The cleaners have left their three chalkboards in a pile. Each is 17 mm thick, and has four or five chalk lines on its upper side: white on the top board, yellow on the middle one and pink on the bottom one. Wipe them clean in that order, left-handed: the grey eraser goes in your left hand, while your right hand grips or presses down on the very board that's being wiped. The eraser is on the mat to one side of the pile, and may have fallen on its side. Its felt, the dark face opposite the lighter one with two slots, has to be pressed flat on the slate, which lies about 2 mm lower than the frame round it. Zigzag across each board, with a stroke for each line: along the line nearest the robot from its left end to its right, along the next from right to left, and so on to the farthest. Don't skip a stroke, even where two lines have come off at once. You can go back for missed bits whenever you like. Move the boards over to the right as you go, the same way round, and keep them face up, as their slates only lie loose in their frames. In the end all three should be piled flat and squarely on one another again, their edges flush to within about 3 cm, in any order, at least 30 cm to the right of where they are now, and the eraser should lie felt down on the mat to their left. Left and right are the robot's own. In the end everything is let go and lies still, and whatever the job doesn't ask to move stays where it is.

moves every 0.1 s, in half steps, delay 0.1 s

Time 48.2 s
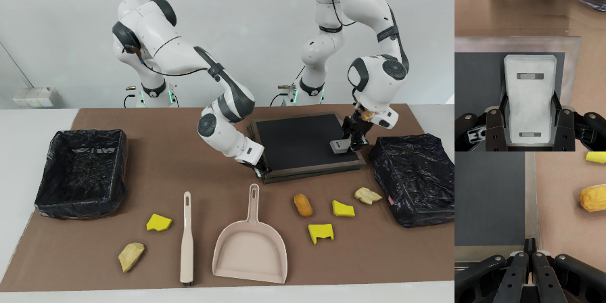C553 R537705382561579507512499401009e429611466 L613700408497600500515500401049e597586517

R444436520510524514529 L527490612
R430452528511528518516 L527494612
R422462529511532520500 L525496610
R418466528510534522500 L529496609
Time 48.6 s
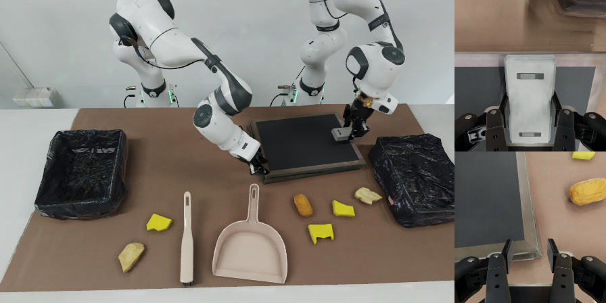C553 R533700382560580503501503400044e428607469 L617698422498600500515500401049e589587529

R416468528508536524500 L534496608
R420468526506534523500 L534496604
R420468526504534523500 L549496592
R420468526504536523500 L561496578
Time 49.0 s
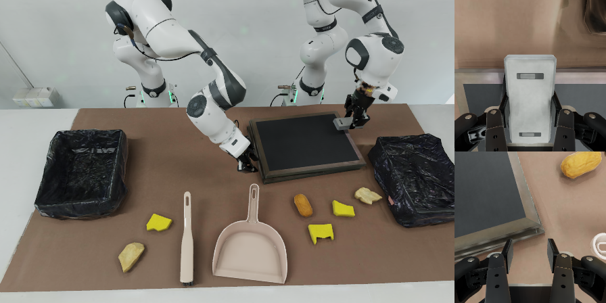C553 R523699384553585499484509402044e426601476 L623698437499600500515500401049e584590541

R420468524504536523500 L569498567
R420468524504536521500 L583498557
R420466524504536521500 L597500550505500495490
R422466525504536521500 L602498544505500495490
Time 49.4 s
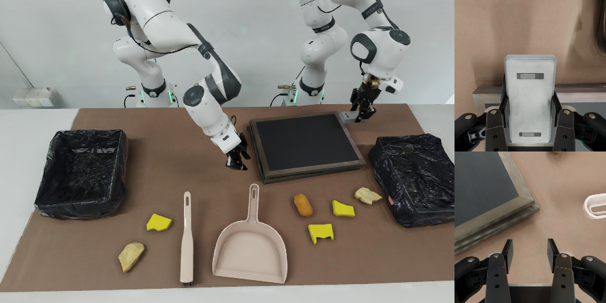C553 R515698385546588494469510405044e424597481 L632698444497600497515498401049e582592546

R420466524504536521500 L604504541505502495490
R420466526504536521500 L605510537507502495490
R422466527505536519500 L602518534507502495490
R418466528506538521500 L585546525509502495490
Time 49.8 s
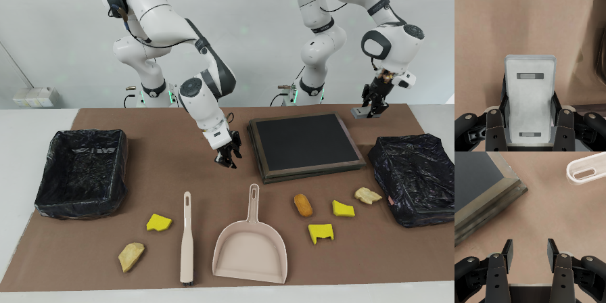C553 R506698386538592491454510412044e422594485 L645697449498600496515497401049e582591544

R414464529508540522500 L570572518509502495490
R422464529507536519500 L552580513509502497490
R413464531508540522500 L537590511509502497490
R405464534510544524500 L527592509509502497490
